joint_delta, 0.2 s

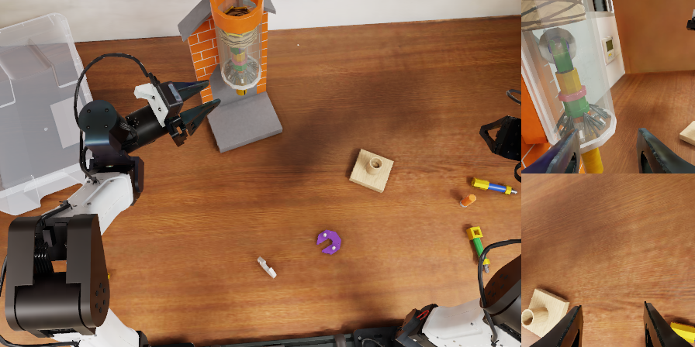R joints -41 95 76 -45 -32 -19, 355 -435 174, 62 17 -76, -14 -94 -32, 37. L joints -2 103 53 58 64 4, 428 85 252, 41 -91 6, -89 -42 -17, 36. Camera 23 29 893, 37 -3 -93, -8 -100 0

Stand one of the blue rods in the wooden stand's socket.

R487546552458528608501 L505515478479495512499
